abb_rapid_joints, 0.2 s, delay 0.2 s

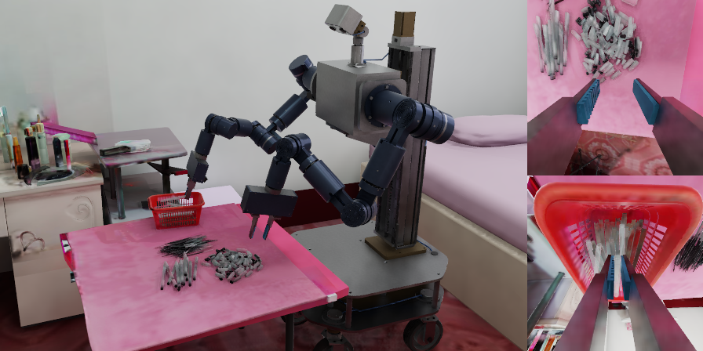R joints 142 -96 47 63 17 -92 45, 556 -267 109, 35 -2 -94, 7 100 1, 8. L joints -112 -95 139 -110 -10 112 37, 433 207 140, 24 -15 -96, -97 0 -24, 40. Camera 947 1678 908, -32 -88 -34, -94 34 0
T_ROB_R: MoveAbsJ [142.5,-95.7,47.0,63.2,16.8,-91.8,44.9], vmax, fine, tool0;
T_ROB_R: g_MoveTo 7.7;
T_ROB_L: MoveAbsJ [-112.5,-94.7,138.6,-109.5,-9.5,112.1,37.3], vmax, fine, tool0;
T_ROB_L: g_MoveTo 40.2;

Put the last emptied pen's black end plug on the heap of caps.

T_ROB_R: MoveAbsJ [140.2,-96.0,45.8,60.0,15.4,-87.1,45.4], vmax, fine, tool0;
T_ROB_R: g_MoveTo 0.0;
T_ROB_L: MoveAbsJ [-112.4,-95.0,139.0,-109.5,-9.3,112.0,37.1], vmax, fine, tool0;
T_ROB_L: g_MoveTo 40.3;
